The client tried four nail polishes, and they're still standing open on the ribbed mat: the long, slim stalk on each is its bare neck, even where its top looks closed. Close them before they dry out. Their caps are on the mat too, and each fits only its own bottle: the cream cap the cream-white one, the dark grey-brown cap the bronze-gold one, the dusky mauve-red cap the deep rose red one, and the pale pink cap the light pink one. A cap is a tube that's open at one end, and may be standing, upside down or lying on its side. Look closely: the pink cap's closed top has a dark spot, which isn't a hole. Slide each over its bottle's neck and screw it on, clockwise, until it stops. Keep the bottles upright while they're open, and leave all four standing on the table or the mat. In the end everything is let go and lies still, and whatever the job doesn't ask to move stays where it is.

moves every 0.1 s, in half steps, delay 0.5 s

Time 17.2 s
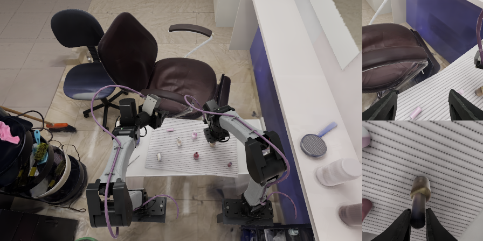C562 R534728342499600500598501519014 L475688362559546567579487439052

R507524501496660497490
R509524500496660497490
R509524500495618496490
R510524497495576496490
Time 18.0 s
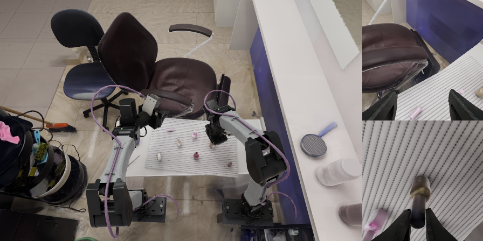C562 R534728341497600501523502403014 L475688362559546567579487439052

hold
hold
hold
hold
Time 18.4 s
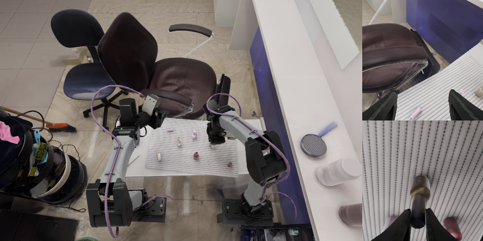C562 R534728341497600501510502401014 L475688362559546567579487439052

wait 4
R501486502 L518510492503506496500
R501470502 L539520483508512493500
R501450502500494500490 L560528473513520490500
R502434503500490500490 L572522473517526486500
R503426505502486499490 L571508479523526485500
R508424502502482499490 L574502481527526483500
R511424499501478497490 L576508480526528481500
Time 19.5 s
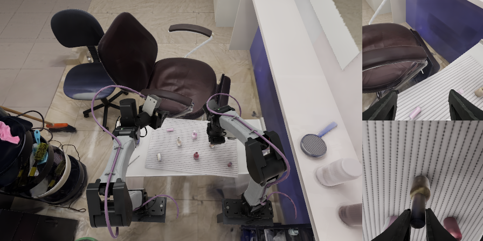C562 R534728341497600501510501401014 L477690360560546565577487438052

R512422498501476497490 L578512479524528482500
R513420499503472496490 L576512480524528482500
R515420498503468496490 L578508479528528480500
R520424498502468495490 L575506478528528480500
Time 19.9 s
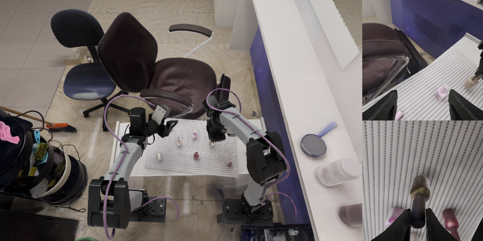C562 R534722342497600500514501401014 L487697355569541560570486429052

R520426498502468495490 L576506476528528480500
R521432497502470495490 L574500477529528479500
R521440497499472494490 L570498477528526480500
R520452495499480494490 L550490483524520482500
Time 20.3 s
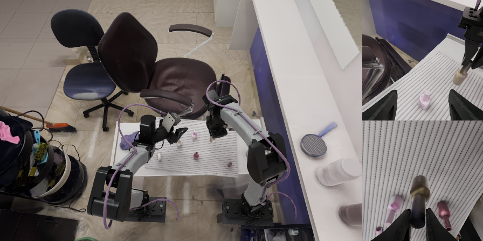C562 R533712343497600500528500404015 L500704350580531551556488418052

R519468496499486494490 L541486486522516483500
R518482495499492494490 L535486489519514485500
R517488497499496494490 L533496486515514487500
R514488501 L529498486513512490500
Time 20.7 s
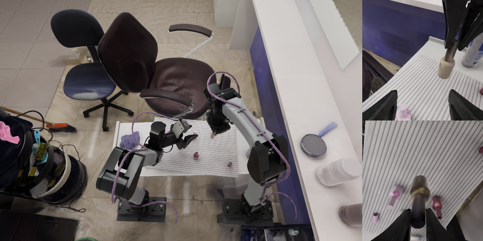C562 R534704344497600500542501409015 L512711345589522540543490410052

R514488504 L523494492511510491500
R512488505 L521494493511508491500
R510488506 L519498494509508492500
R508492502 L520500495508508493500
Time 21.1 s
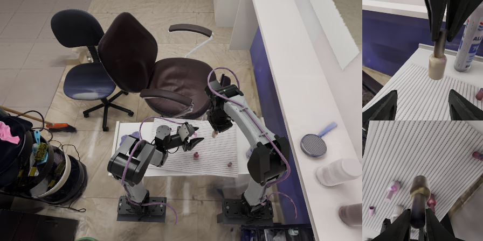C562 R534701344497600499547500411015 L518711343592515536537494407052

R505496502 L519498496508508493500
L515494498506506494500
L510496501504506495500
L505496502503504496500
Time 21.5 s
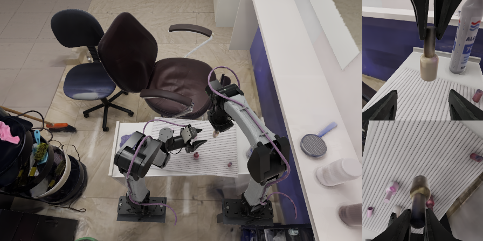C562 R535700344498600499547500412015 L521712341594511532533497406052

L505496502
L504500503
L504500503
hold
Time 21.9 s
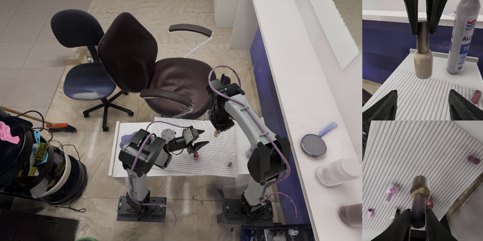C562 R536700344500600499547499412015 L523712340595509530530499405052

hold
hold
hold
hold
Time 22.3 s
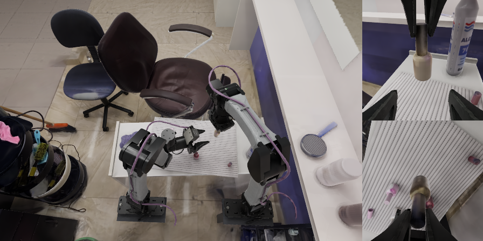C562 R536700344500600499547499412015 L524712340595508529529499404052

hold
L520502507
L536504512
L542504513
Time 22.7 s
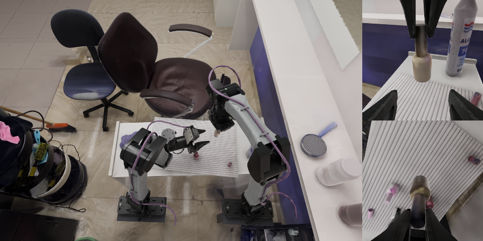C562 R536700344500600499547499412015 L524712340596507528528499404052

L537508513
L529512516497494502500
L525514516495494503500
L520514514495494503500
L516512512495494503500
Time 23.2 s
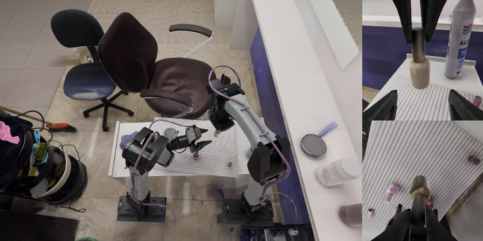C562 R536700344500600499547499412015 L529711341597506525525501403052

L512512509495494503500
L512514509495494503500
L513512511495494503500
L513512511496494505500
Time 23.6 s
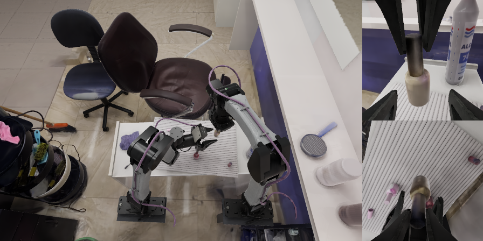C562 R536700344500600499547499412015 L534712342597505526525501403052

L509510508497496504500
L504512507496496505500
L501512506496496505500
L500512504497496504500
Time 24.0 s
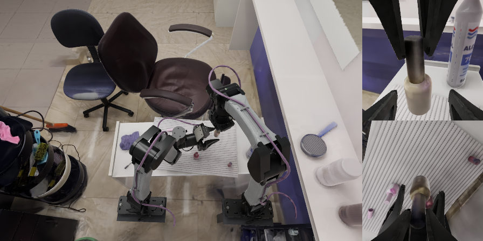C562 R536700344500600499547499412015 L536712343596505526526501403052

L500510504497496504460
L500508504497496504460
L499508503499496503467
L500508500498498501475
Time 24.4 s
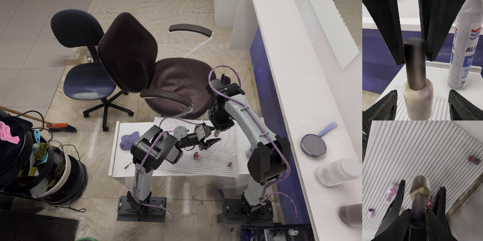C562 R536700344500600499547499412015 L537712344596505526526500403052

L500506500497498502475
L500506500498498501475
R497500499503514501490 L499506498
R497500499501528502490 L499506498
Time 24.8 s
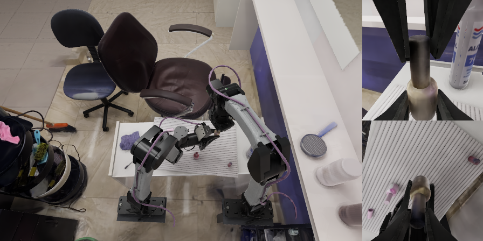C562 R536700344500600499547499412015 L537712344596506528528500404026

R497500499501540502490 L499506498
R499500498500546500490 L500506496
R499500498501550502490 L500506496
R500500500500500500490 L500500500
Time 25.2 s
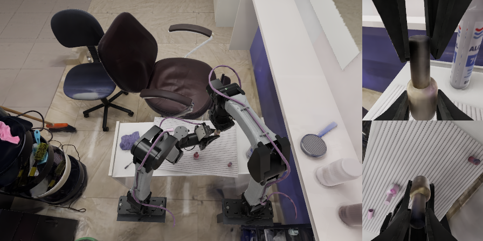C562 R537700344500600499547499412015 L537712345596506528528500404026

R500500500500500500490 L500500500500500500490
hold
hold
hold
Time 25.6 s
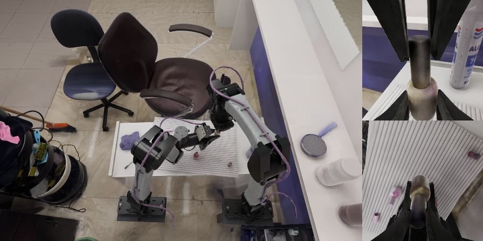C562 R537700343501600499534499406015 L537712344596506528528500404026

L499500498500502500527
L499500498500502500527
L501500497500502500523
L500494500
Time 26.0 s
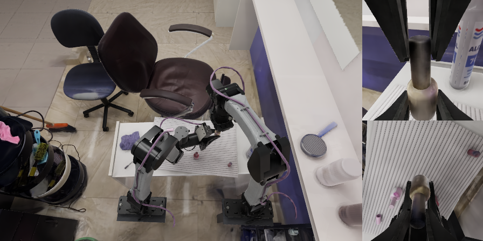C562 R537700344500600499534499406015 L537713344596506528528500404026

L500490500
L500490500
L500490500
L485490494
L470490492
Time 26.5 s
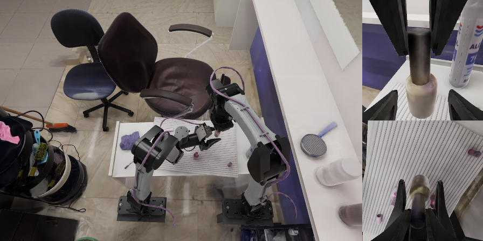C562 R536700344500600499534499406015 L537714344596508528528499404051

L445484480503506496500
L427468477508512493500
L438456480511514491500
R499512498 L439448470512524489500
R498522497 L438450459512532489500
R498530497 L435456454508534491500
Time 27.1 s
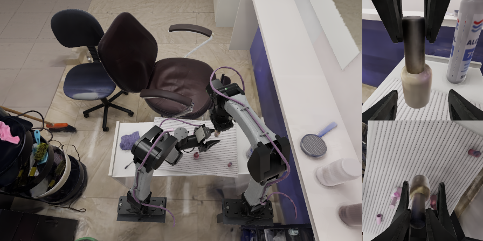C562 R536700344500600499534499406014 L534717342596510527528496404051

R496550493 L430456450508536491500
R493564495 L431458442508542491500
R492564498 L437464446508540493500
R489564501506500503490 L460472458506530494500
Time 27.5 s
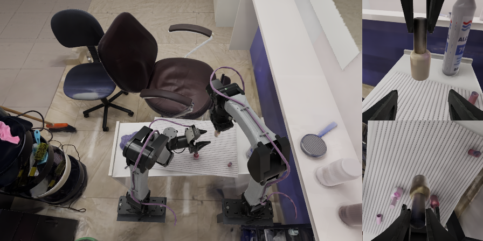C562 R536700344500600499534499406014 L523713339597507521522495402051

R484562504507500505490 L483480466503522498500
R486562503507500505490 L493488476502514499500
R487540505507500505490 L497490486502508499500
R488536507507500505490 L498492492
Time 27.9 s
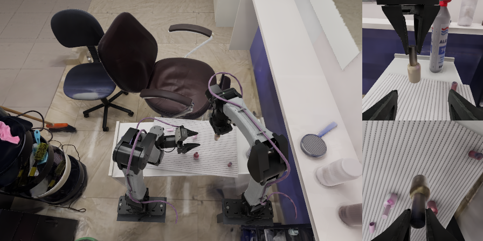C562 R537710342502600495533495406014 L511708335600502508508497400051

R489534504506500503490 L499494494
R491536500 L498494497
R492534498 L499494498
R493530499 L500494500
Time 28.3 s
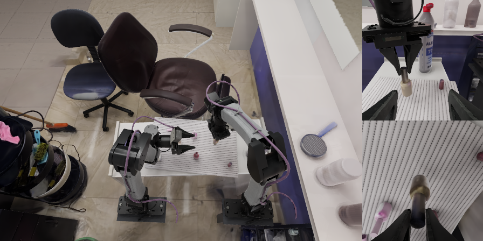C562 R537718341501600496534496406014 L509706332600501500500498400051

R494530497
R494530494
R496532493
R498528492
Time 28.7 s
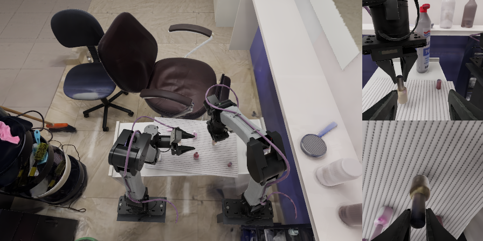C562 R536722343500600500534500406014 L509706331600501498498499400051

R498524492
R496522493
R498520492
R498518492
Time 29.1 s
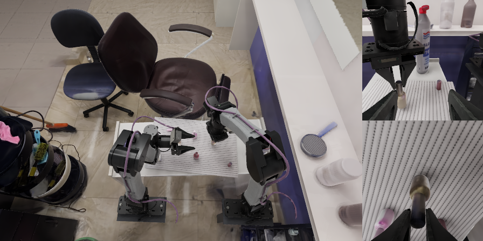C562 R535725343499600501533501406014 L509706331600501498498500400051

R499516489496500500533
R499516489496500500532
R499516489496500500525
R499514489
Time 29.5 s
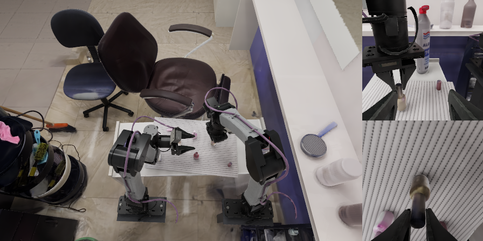C562 R535726343499600501533501406014 L509706331600501498498499400051

R500512491
R499508494
R498504497
hold
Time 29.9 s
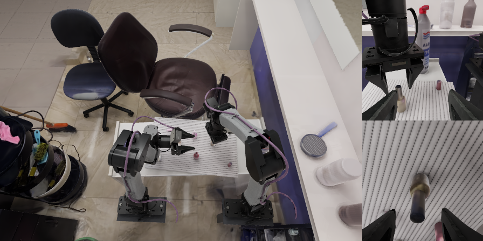C562 R535727343499600501533501406045 L509706331600501498498499400051

hold
hold
hold
R500484500 L486498515497494502500
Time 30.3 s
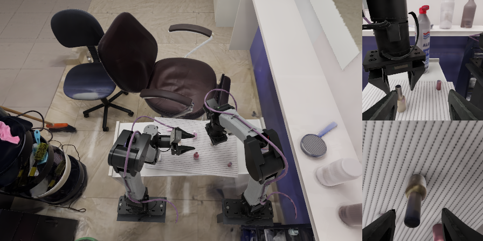C562 R535728342499600499533500406045 L509706331600501498498499400051

R500468500 L473494529493488504500
R503450496500496500500 L454490549489480504500
R503436498502494499500 L444488564487476505500
R504436495503492501500 L451494560487480505500
R509440488504484500500 L450496558485480506500
R514446483505478502500 L447498557483480507500
R515452482505476502500 L447498557483478507500
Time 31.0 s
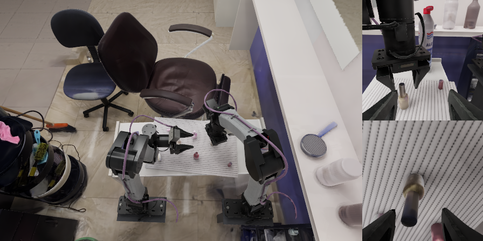C562 R535727342499600498533498406045 L505704334600502504504497400051

R522464474504468500493 L445496561483478507500
R529478465502460499493 L444498559481476506500
R527486466502462499495 L452500550482480505500
R531490466503458501500 L471502530489488504500
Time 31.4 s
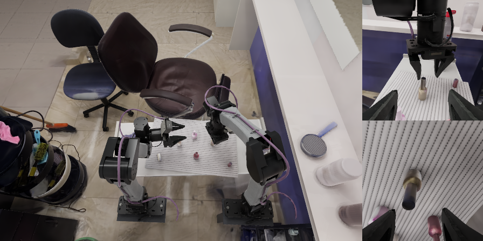C562 R536722341500600497536498407045 L498702343599504515515493401051

R534490467504452500500 L490504510492496502500
R538492462505446502500 L497502504
R535492464508442502500 L497498504
R536494466508440502500 L498496505
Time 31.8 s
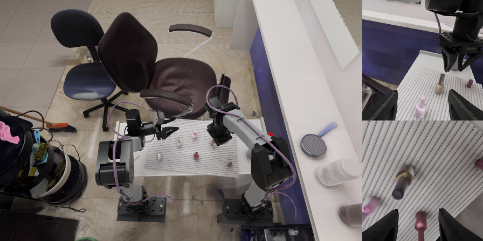C562 R538719336500600497551498414039 L487700354595509529530486406051

R535496469508440502500 L498494505
R536498470508438502500 L498494505
R535498469508438502500 L497496504
R533500470508440502500
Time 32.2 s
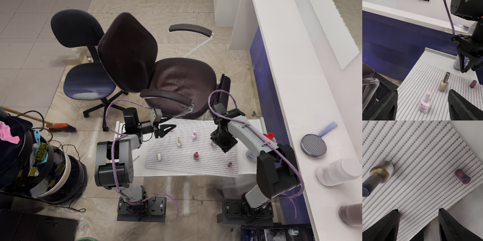C562 R543721328500600495569497428039 L486701354595511530532482407051

R529500474508444502500
R523498485508456502500
R516504496510468501500
R509508504510478501500
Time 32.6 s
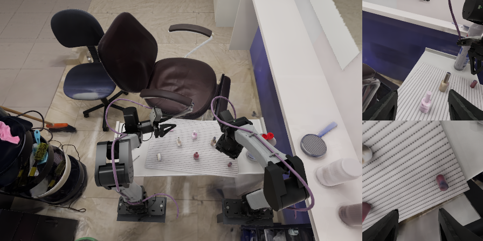C562 R548722321500600495586497449039 L486700355595511530532483407051

R507510508510486501500
R507508512510490501500
R505508513510492501500
R505508513510492501500
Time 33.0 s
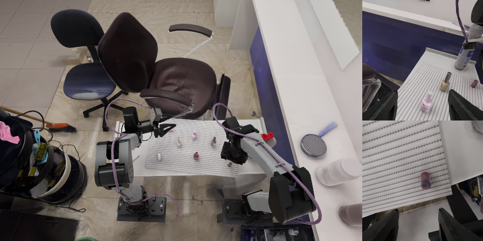C562 R552724316500600495595499469039 L486700355595511530532483407051

R506510510507494501500
R506504510507496501500
R504500511507496501500
R504496511507496501500
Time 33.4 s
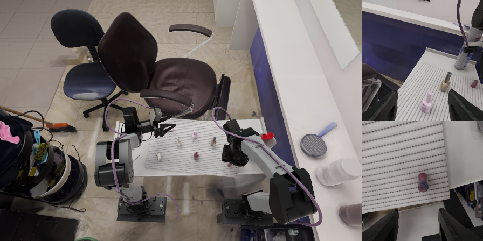C562 R552727315500600495597499474039 L486700355595511530532483407051

R503496510506498499500
R505494509
R505494509
R504496507
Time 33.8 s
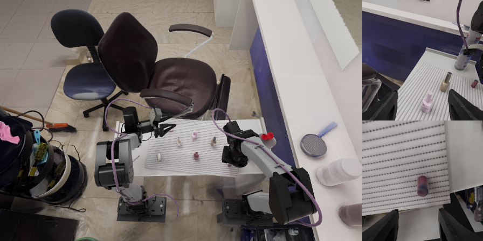C562 R552729315499600496597500475039 L486700355595511530532483407051

R504496507
R503496505
R502496503
R501496502
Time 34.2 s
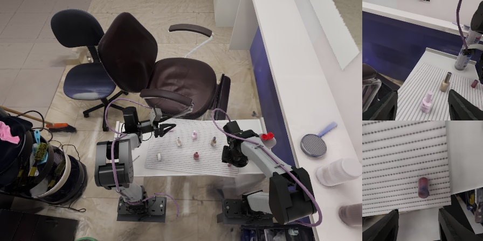C562 R552729316499600497597500476039 L486700355595511530532483407051

hold
hold
hold
R503516498
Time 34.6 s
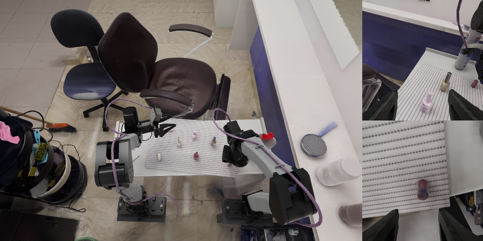C562 R553728316500600499597500476039 L486700355595511530532483407051

R507528496499500503500
R507530496
R503530498
R496528505
R495530503
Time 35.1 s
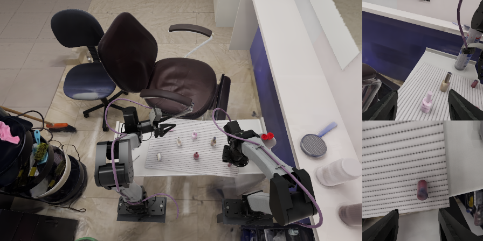C562 R553728316500600499597500476039 L486700355595511530532483407051

R496530500
R496526500
R496526500
R495526498
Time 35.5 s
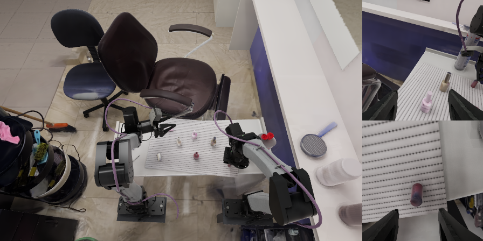C562 R554732316500600500597500476039 L486700355595511530532483407051

R496524497
R496518497
R496512497
R496510497
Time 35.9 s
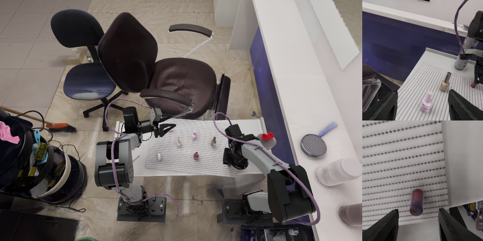C562 R554735316500600500597500476039 L486700355595511530532483407051

R497510495
R496510493
R496508493
R497504495
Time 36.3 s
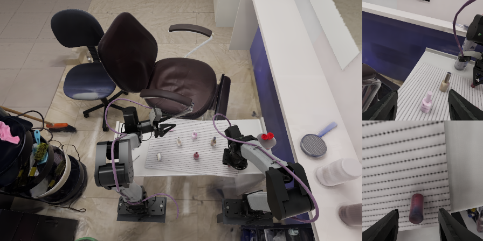C562 R554737316499600501597501476039 L486700355595511530532483407051

R496502497
hold
hold
R499500498500500500461
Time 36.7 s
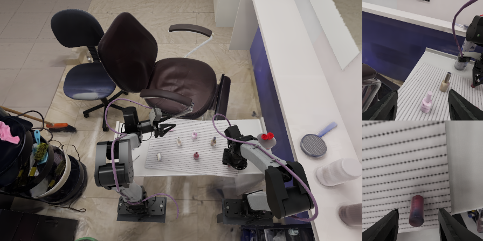C562 R554738316500600500597500476039 L486700355595511530532483407051

R500500500500500500461
R500500500500500500484
R500500500500500500486
R500500500500500500486
R500500500500500500486
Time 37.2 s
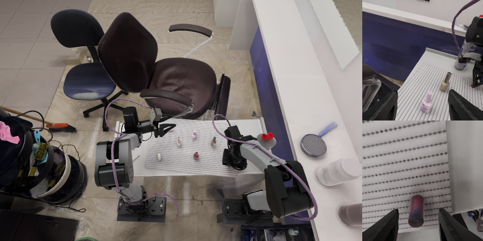C562 R554738316499600499597500476017 L486700355595511530532483407051

R500484500
R500468500
R495452503500490500490
R487436510503482501490
R479440512503470501490
R474450508502462499490
R471464502499454498490
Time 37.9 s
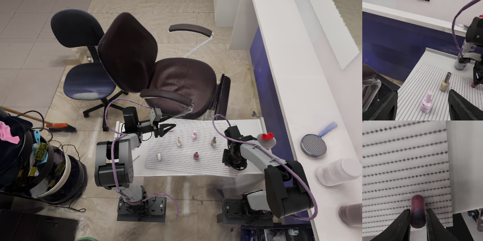C562 R554738315500600498597500476015 L486700355595511530532483407051

R471470505499448498490
R470474508500446500490
R468476509500444500490
R466478510500444500490
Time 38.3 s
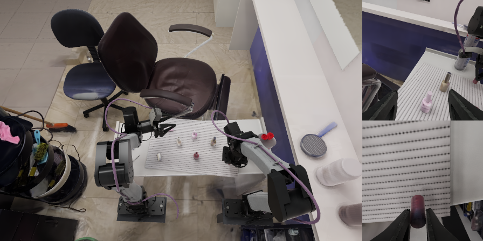C562 R552732317499600499599501485015 L486700355595511530532483407051

R466478512500442500490
R466478512500442500490
R466476512500442500490
R466476512500442500490
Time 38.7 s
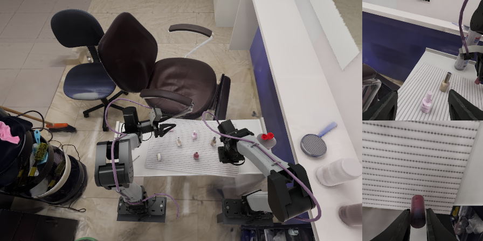C562 R547728318499600499600501509015 L486700355595511530532483407051

R466476512500442500490
R466478510500442500490
R466478510500442500490
R466478510500442500490
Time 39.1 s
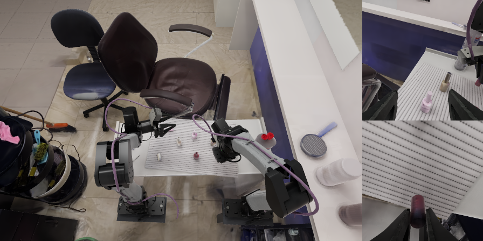C562 R542726319500600498593501536015 L486700355595511530532483407051

R466478510500442500490
R466478510500442500490
R465478508500442500490
R465476508500440500490
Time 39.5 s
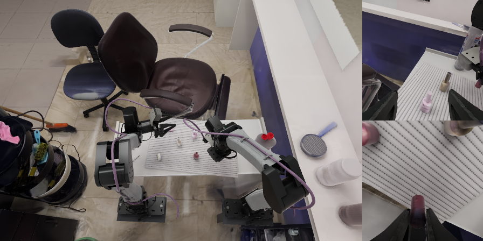C562 R536724321500600498580501560015 L486700355595511530532483407051

R465476508500440500490
R466478510500440500490
R466478510499442498490
R467480507499442498490
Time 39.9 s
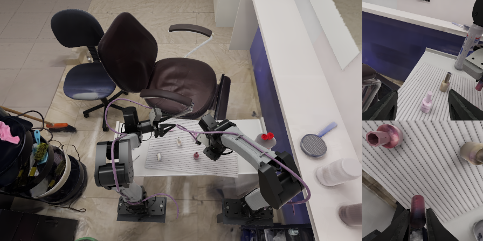C562 R530722323501600498558501582015 L486700355595511530532483407051

R467478507499442498490
R469478506499440498490
R469478506499442498490
R479482503499456498490
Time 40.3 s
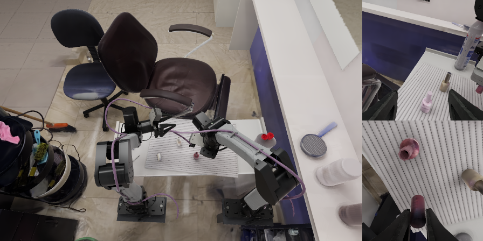C562 R525720324501600498536501593015 L486700355595511530532483407051

R482484501499462498490
R485486502499466498490
R481486504499466498490
R483486503499470498490
